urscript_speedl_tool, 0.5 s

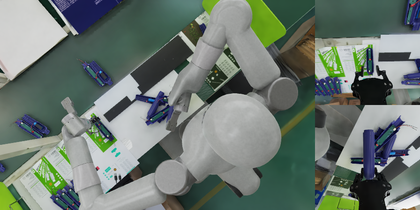R 90 1167 103, -4 100 8, -97 -6 22, 37. L -321 1169 -16, 0 100 0, 75 0 67, 44. Camera 1274, 0 100 7, 100 0 0

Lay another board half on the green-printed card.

speedl(in_tool([-0.014, 0.056, -0.049, -0.18, 0.13, -0.11]), a=5) # right
rq_move(255) # right
speedl(in_tool([-0.006, 0.048, -0.026, -0.33, 0.01, 0.00]), a=5) # left
rq_move(95) # left
